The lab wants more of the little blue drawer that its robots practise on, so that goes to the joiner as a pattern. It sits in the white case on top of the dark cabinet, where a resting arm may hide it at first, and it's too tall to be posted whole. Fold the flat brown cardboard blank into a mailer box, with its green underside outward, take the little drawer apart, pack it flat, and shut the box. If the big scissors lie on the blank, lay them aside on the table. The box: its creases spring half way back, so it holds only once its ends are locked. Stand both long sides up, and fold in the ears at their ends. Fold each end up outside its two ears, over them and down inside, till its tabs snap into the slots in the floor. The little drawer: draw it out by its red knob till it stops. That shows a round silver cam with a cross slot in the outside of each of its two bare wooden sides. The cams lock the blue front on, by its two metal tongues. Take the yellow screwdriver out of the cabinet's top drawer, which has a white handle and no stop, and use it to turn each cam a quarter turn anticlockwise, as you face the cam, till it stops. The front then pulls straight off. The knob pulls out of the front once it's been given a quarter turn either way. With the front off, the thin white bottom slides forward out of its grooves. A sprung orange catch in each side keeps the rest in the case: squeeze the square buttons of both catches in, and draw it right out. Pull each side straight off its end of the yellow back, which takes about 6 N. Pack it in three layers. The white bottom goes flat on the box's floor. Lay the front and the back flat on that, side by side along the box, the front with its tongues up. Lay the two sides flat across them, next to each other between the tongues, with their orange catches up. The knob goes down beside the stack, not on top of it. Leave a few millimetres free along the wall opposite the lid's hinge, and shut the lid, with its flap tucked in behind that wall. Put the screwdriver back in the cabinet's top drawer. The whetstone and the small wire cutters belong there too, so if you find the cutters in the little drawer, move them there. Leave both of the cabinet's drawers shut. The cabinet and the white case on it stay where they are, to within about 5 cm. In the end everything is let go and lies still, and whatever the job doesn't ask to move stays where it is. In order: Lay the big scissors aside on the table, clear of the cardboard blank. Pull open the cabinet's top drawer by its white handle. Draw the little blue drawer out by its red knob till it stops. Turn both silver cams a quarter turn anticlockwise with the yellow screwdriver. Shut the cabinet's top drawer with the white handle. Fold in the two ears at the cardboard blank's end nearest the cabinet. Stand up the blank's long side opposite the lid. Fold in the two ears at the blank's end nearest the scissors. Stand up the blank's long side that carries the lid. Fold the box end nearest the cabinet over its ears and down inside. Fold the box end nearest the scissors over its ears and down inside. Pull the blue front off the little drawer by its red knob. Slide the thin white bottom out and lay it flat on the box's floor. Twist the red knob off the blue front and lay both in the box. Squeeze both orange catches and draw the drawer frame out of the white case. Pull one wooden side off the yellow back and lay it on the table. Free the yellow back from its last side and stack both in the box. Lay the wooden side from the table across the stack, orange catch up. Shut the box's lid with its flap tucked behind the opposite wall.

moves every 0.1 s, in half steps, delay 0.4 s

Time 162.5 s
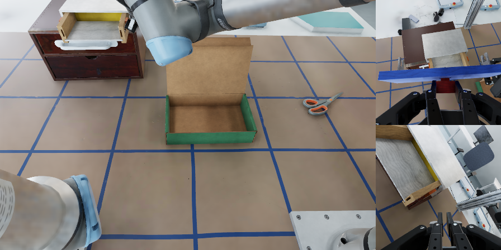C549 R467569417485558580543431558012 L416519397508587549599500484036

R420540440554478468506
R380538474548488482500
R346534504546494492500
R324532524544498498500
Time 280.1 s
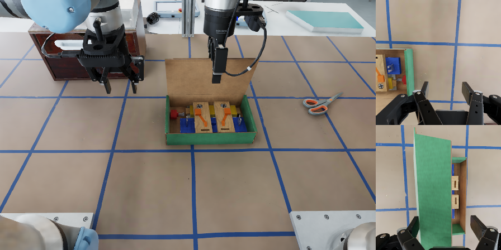C549 R519594380500599490504490401088 L457598371500600500400500495065

R502572442520500502500 L522512566482500500500
R502570450520500502500 L536520600474500498500
R502566460516500500500 L552528636464500498500
R502562466514500500500 L562534662456502498500
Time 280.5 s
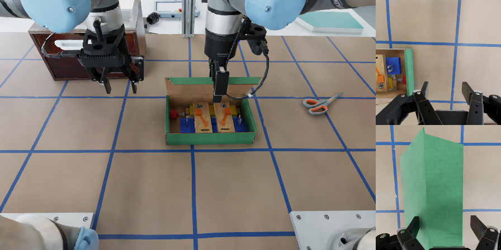C549 R519600370500600497504497400088 L457598372500600500400500495065

R502556474512500500500 L574542666452502498505
R500552478510500500500 L584546662450502498505
R500540484508500500500 L604554632460500498505
R500526488 L622560604472500498505
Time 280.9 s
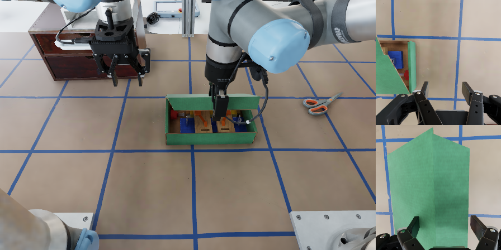C549 R520608364500600504504504400088 L459599380500600492400500496065

R500516492 L648568566482500498500
R500508496 L670574536490500500500
R500504498 L686580514
L696582500
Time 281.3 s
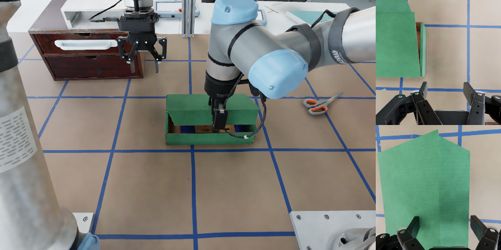C549 R520615361500600510504510401088 L470604402501596471400500496070

L694580492
L690578490
L652574486
L616572484
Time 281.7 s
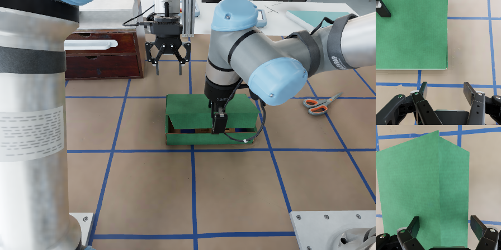C549 R520616361500599511504511401088 L489613408501594466400500496070

L574572482
L544572480
L526556478
L514544474
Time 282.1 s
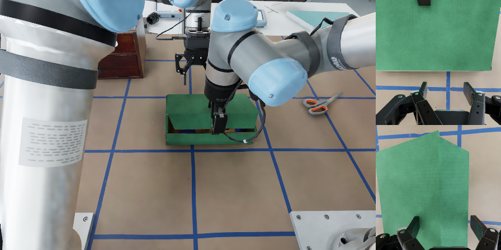C549 R520616361500599511504511401088 L511622407501594465400499496070

L508528478
L504518484
L502510488
L502506492
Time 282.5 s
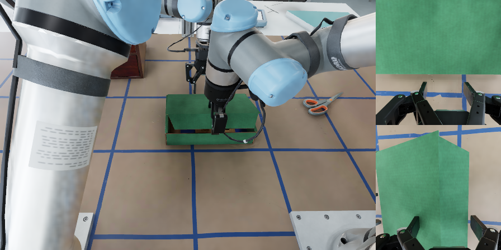C549 R520616361500599511504511401088 L517629405501594466400500496070

L502502496
hold
hold
hold
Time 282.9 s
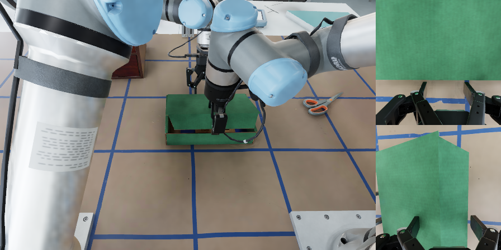C549 R520616361500599511504511401088 L518632403501594465400500496070

hold
R500502510
R500502518
R498502528506500500500
R498502536508500500500
R498500544512500500500
R498500550514500500500
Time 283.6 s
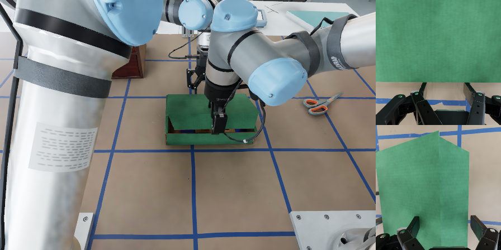C549 R520616361500599511504511401088 L518632402501594465400500496070

R498500552510500500500
R498500554508500500500
R498502552
R500502550
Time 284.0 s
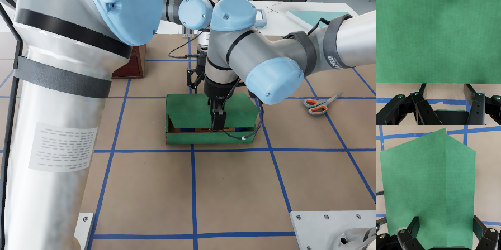C549 R519617365500599513504513401088 L518632403501594465400500496070

R500502536
R500502524
R500500514
R500500508
